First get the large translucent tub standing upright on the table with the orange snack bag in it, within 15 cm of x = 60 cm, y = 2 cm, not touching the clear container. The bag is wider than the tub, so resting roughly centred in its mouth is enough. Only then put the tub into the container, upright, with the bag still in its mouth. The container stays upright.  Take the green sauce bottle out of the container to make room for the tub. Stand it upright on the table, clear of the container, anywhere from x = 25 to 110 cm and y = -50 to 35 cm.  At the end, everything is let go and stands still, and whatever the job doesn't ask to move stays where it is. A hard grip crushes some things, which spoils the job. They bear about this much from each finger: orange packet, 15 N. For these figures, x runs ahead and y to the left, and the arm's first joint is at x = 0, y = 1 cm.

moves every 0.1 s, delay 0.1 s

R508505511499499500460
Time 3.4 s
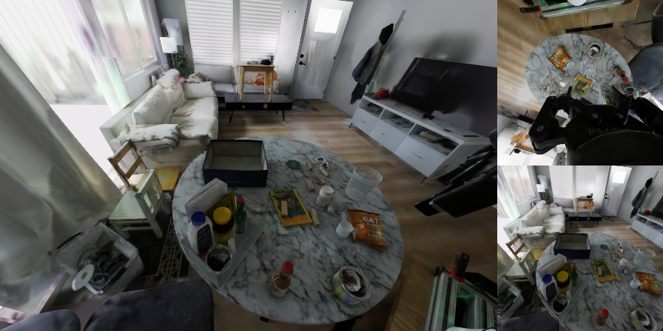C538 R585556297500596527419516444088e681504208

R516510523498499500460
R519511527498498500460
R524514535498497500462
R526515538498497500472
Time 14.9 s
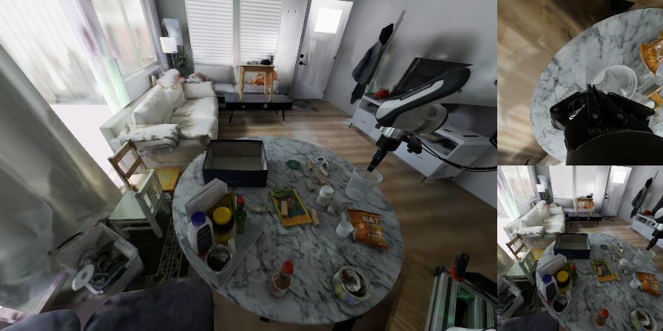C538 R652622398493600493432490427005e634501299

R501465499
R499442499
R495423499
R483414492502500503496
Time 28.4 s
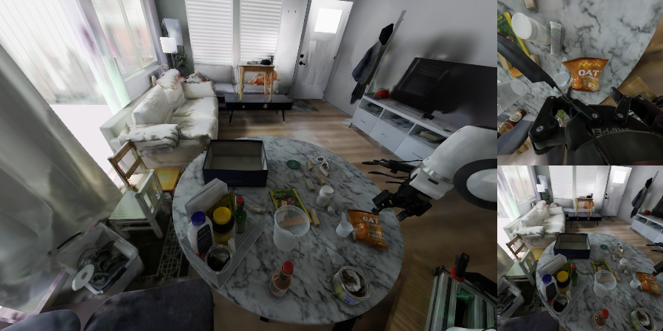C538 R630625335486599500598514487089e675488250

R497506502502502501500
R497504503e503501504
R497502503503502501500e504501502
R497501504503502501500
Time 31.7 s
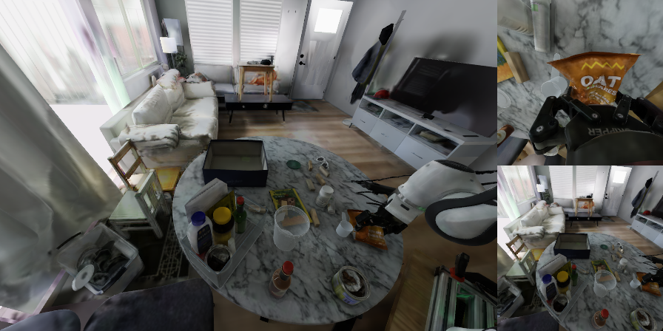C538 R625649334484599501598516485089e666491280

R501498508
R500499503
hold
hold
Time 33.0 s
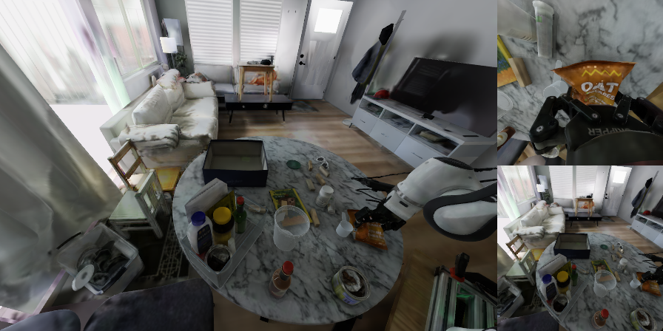C538 R625648336484599502598516485089e666491280

R500500500500500500469
R500500500500500500473
R500500500500500500483
R500500500500500500493
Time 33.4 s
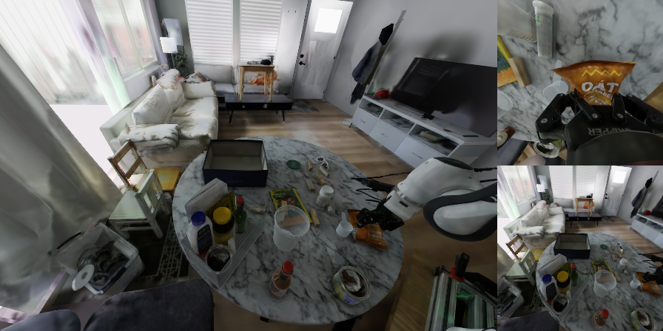C538 R625648336484599502598516485061e666491280

hold
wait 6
R500482500
R500465500
R500443500e547497429
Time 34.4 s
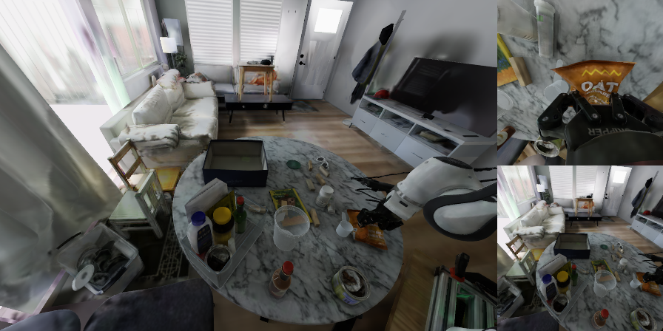C538 R625648336485599502598516485057e666491280

R501426500e565505412
R494420499500507502500e568511412
R487417501501512503500e566516417
R480425502501519504500e552516432
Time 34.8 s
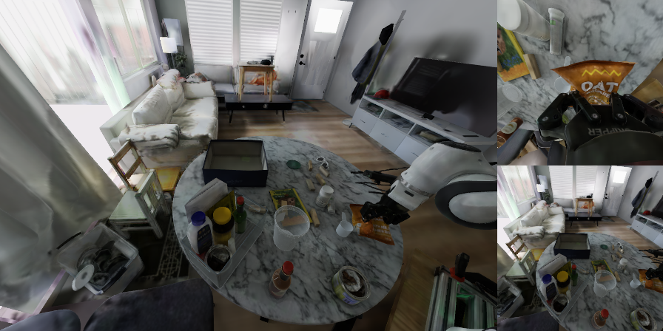C538 R622634335487599500598513484057e675490265

R475441497500524505500
R469460490497526505500
R465474485495527504500
R463481484493527503500
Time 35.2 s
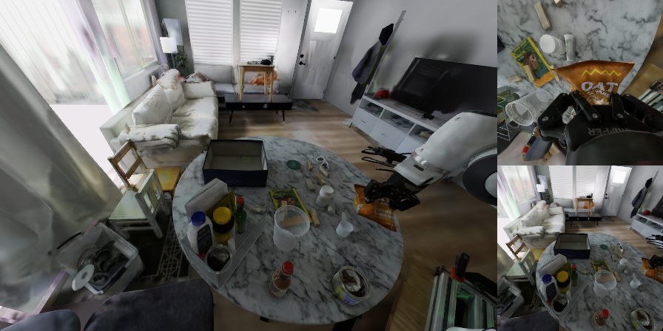C538 R615615337483598505591517463057e686493251

R464484485493527502500
R464486487493527502500
R463487488493527502500
R462490489493528502500
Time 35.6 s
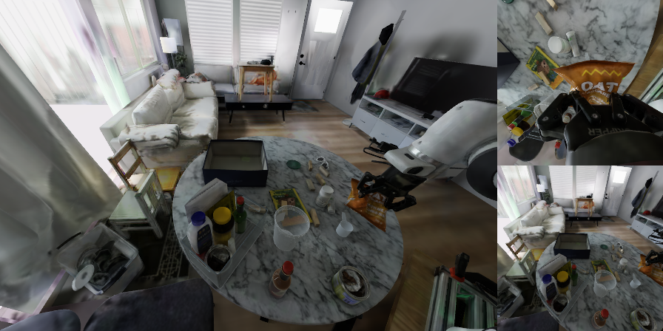C538 R604608335481598506577519439057e684492249

R461492489493528501500
R460495490493527501500
R458498491493527501500
R456501492493527501500
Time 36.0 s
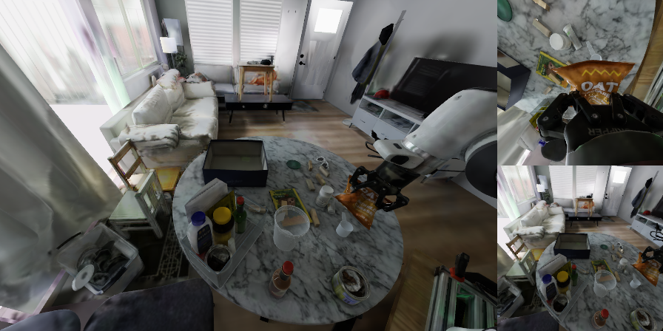C538 R593603332479598506557517420057e681491250

R454503493494528501500
R453506493494528501500
R452508494494528501500
R452510494494528501500
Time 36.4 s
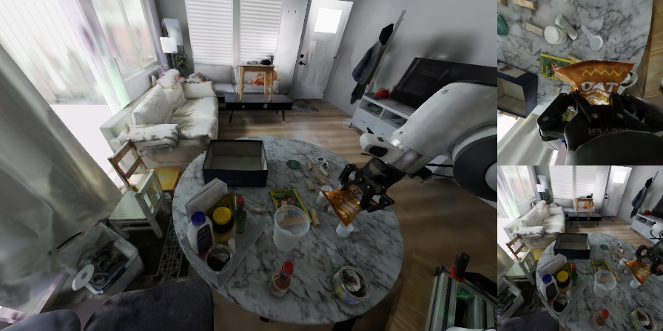C538 R580600330478597507533514407057e673488252

R451511494495528501500
R452512495495528501500
R452514494494528501500
R452515494494528501500
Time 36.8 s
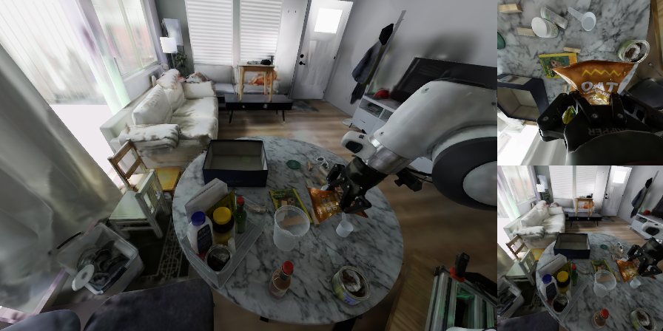C538 R567599328478597509506511401057e663485254

R453515495494527501500
R465515497496520500500
R469518497496518500500
R473519497496518500500
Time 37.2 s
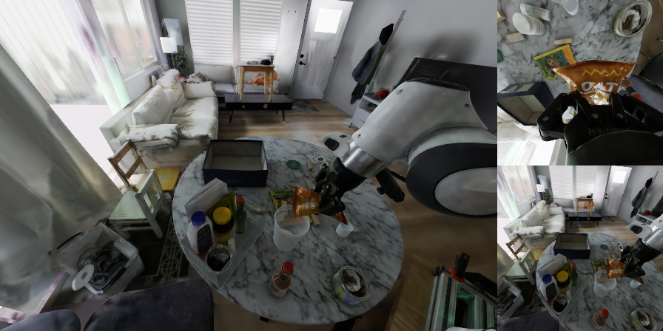C538 R555600326478597510484507402057e654484256

R474520496495518501500
R481519496496513500500
R485522497497509500500
R489523497498506500500
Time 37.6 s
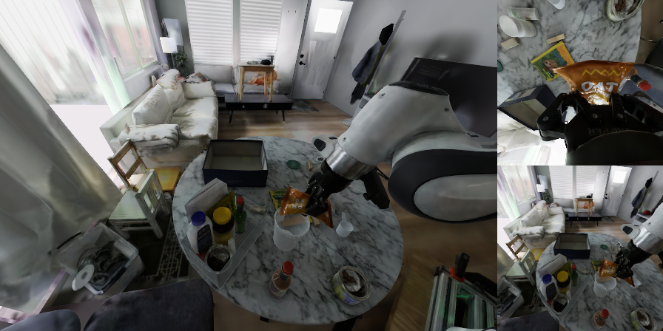C538 R548601326479597511468504405057e647484258

R491524496498505500500
R492524495498504500500
R493524495497504500500
R493523495497504500500
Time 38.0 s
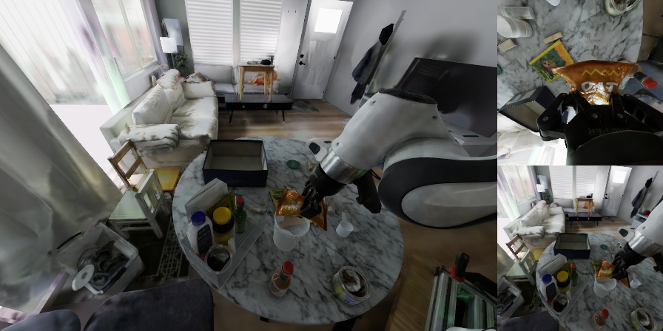C538 R546604326479597512464504407057e643484259

R493523496498504500500
R494520496498503499500
R495518496498503499500
R497516496
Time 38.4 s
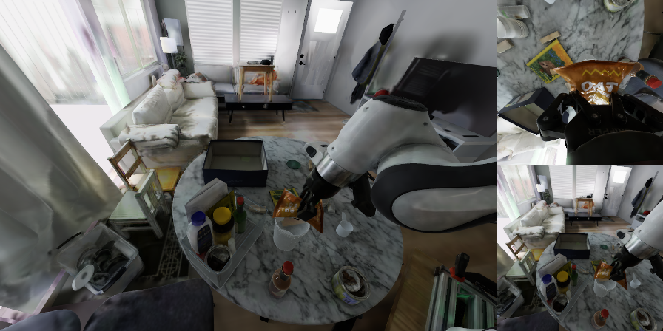C538 R545606326479597512462503407057e641484260

R498514496
R498514495
R499514495
R499513496
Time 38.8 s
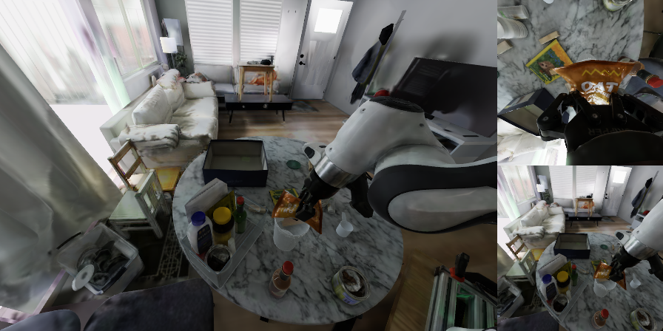C538 R544607326480597511461503408057e640484261

R499510497
R500505498
hold
R501498499
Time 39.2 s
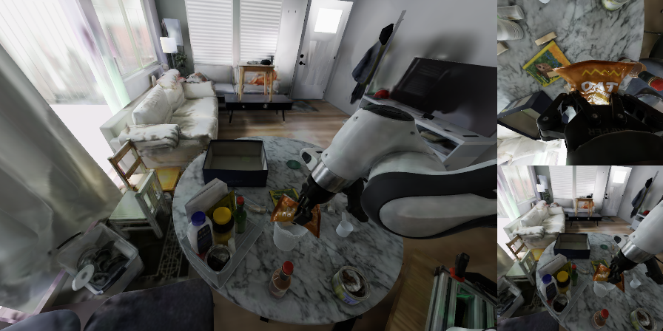C538 R544611325481598510460502408057e637485261

R501497500
R501497499
R501497499
R501497499
R501497499
R501498499
R502499499
R502500499
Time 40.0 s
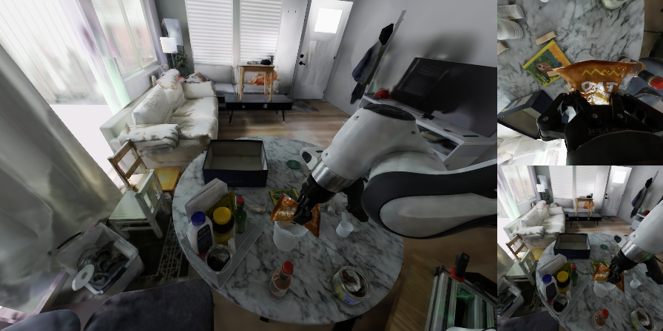C538 R544610325480597511460502408057e637485261

R502501499
R502501499
R502501499
R502501499
R502501499
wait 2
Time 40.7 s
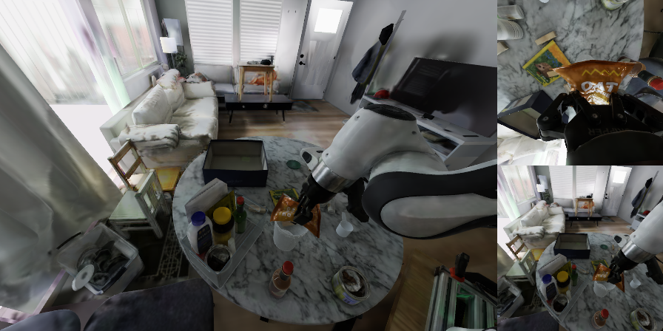C538 R544610325480597511460502408057e637485261

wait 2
R501506500
R501511500
R500515501
R499513502
R497514504
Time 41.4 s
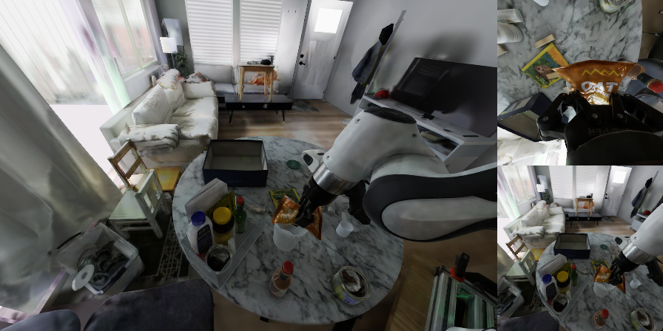C538 R545612324481598510460501408057e637485261

R496514505
R495515505
R495516505
R495516505502498501500
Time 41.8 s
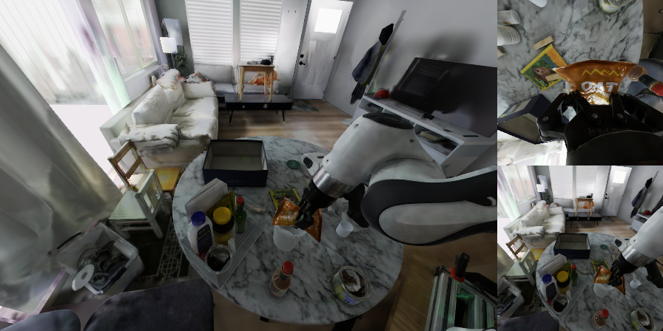C538 R545614323481598509459501409057e636485262

R495514505502497501500
R495511505502497501500
R495509505
R495507506
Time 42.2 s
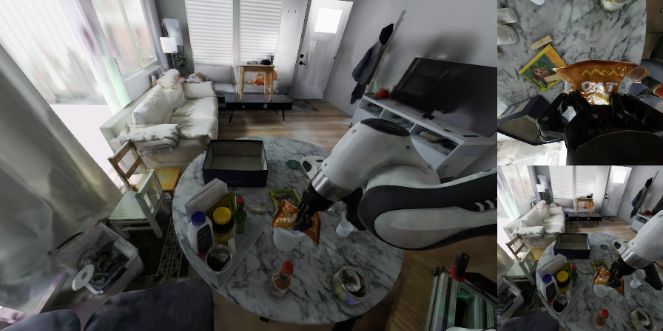C538 R545617323480598510459501409057e634485262

R496506505
R496506505
R496506505
R497506505
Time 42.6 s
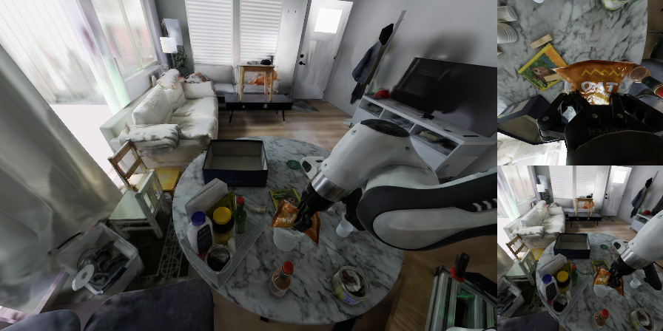C538 R545617324480597510460501408057e634485262

R498505504
R498503503
R498501502
hold
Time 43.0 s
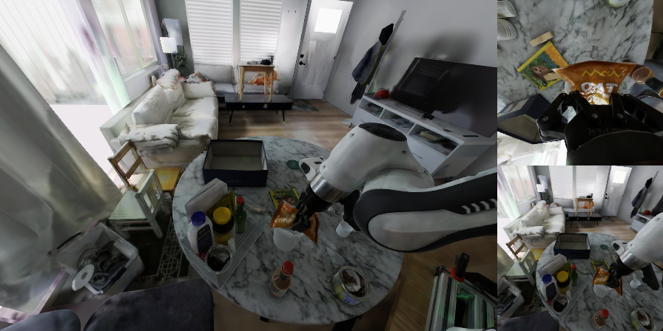C538 R544618324479597511461502408057e632486263

hold
hold
hold
hold
R500499499499500499525
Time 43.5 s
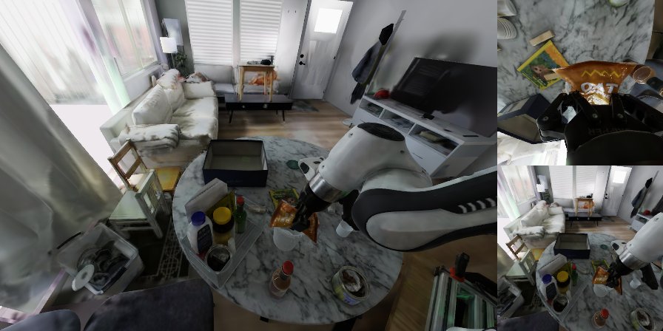C538 R544619325479597511461502408057e632486263

R500499499499500499525
R501499499499500499521
R501499499499500500512
R501499499
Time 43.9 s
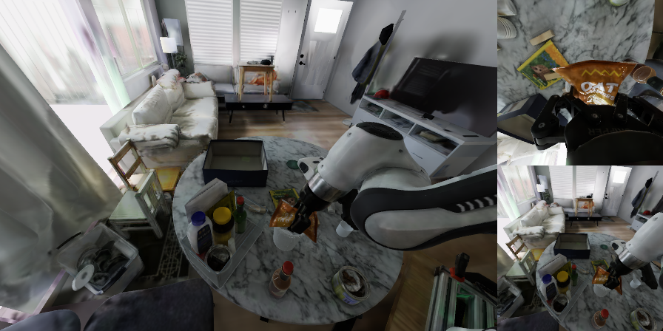C538 R544618325480597511461502408081e632486263

R501499499
hold
hold
hold
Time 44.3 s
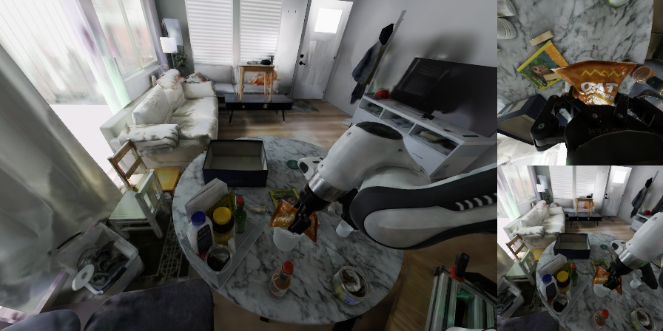C538 R544619325480597510461501408083e632486263

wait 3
R501481499
R501464499
R498442500499497497500
R496427501499495494500
R483439506499495493500
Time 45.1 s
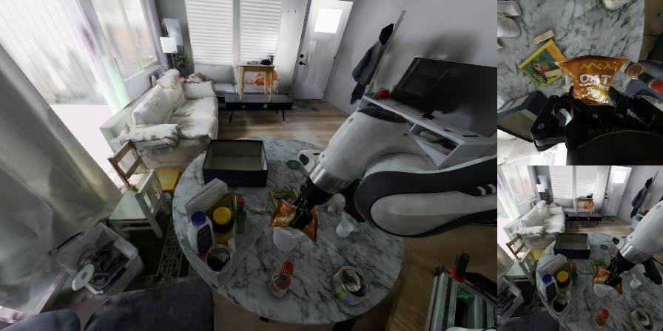C538 R543610324481598507464500407083e636485262

R471458510500495493500
R461480513500495493500
R467498513501496493500
R462507516501496493500
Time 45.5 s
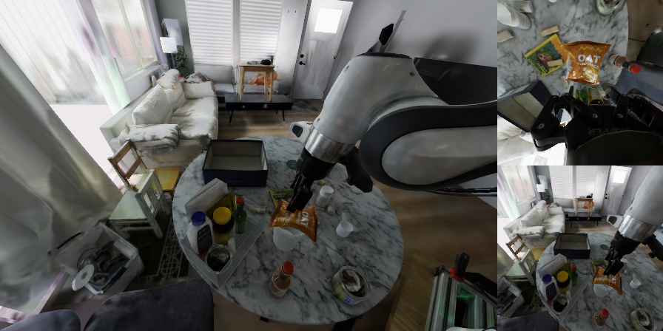C538 R536593325485599504469499405083e638485261

R458511517500496493500
R451510518499495493500
R458508516499496494500
R456508517499496494500
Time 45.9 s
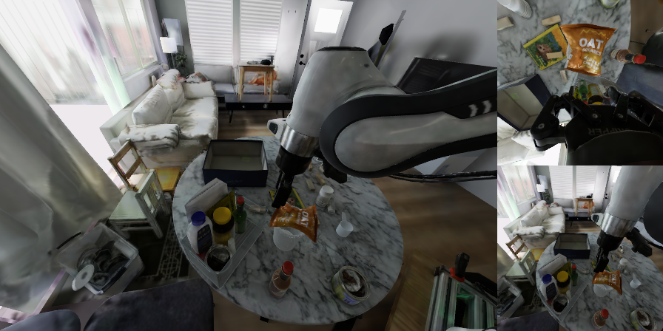C538 R526594328490599503474500403083e627487264

R456508517499496494500
R456508517499496494500
R458508516500497495500
R468509513500498496500
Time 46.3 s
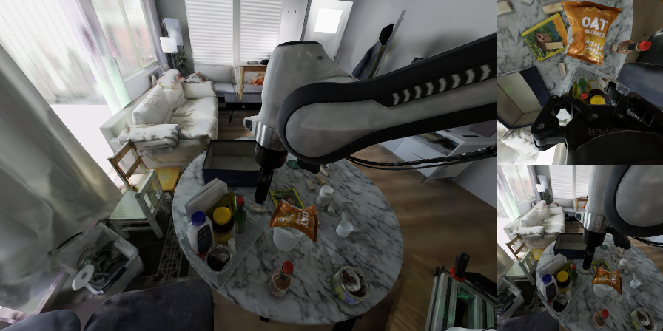C538 R517593330494600501478500402083e617491267

R474512512500499497500
R479514511500499497500
R481514510
R483514509500499497500
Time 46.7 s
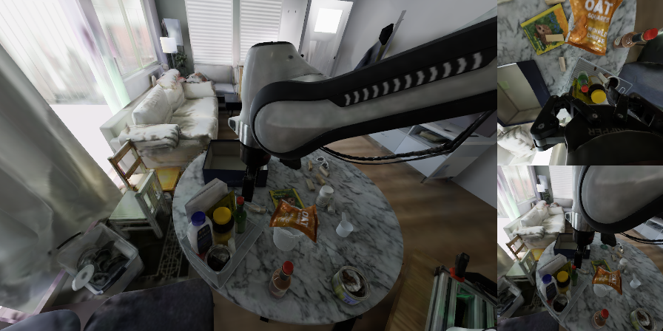C538 R508595332497600501481500402083e608496269

R485513508
R486513508
R487513508500500498500
R488513508
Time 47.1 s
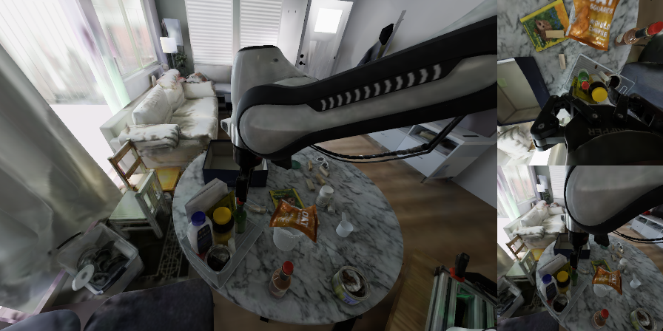C538 R505596333498600500482500402083e604499270

R489512507
R492511506
R494510506
R497509505
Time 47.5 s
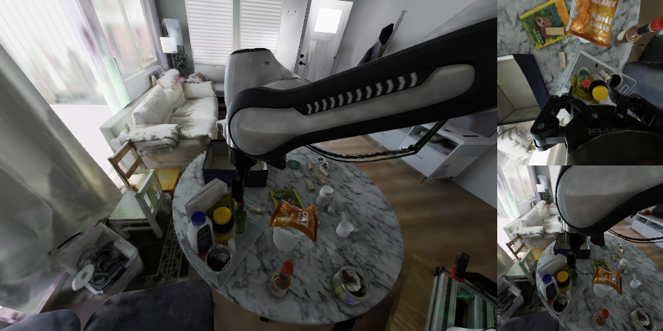C538 R503597334499600500483500402083e602501271

R498508505
R498508505
R498508505
R498508504
